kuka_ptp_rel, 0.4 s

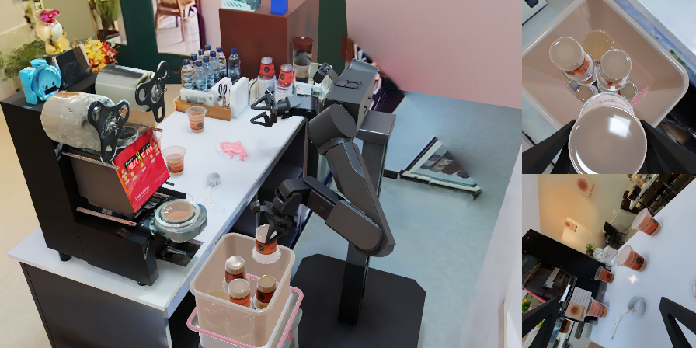R joints -13 23 27 -139 -83 -49 18, 384 -75 214, 82 57 -9, 22 -46 -86, 99. L joints -47 -41 15 146 29 70 -71, 138 420 74, 38 32 -87, 70 -71 4, 61. Camera -297 1525 1118, 31 -76 -56, -93 -38 0

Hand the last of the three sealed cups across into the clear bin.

R: GRIP(100.0)
L: PTP_REL {A1 -0.96, A2 0.27, A3 -1.34, A4 -0.53, A5 -2.12, A6 0.31, A7 0.21}
L: GRIP(20.1)
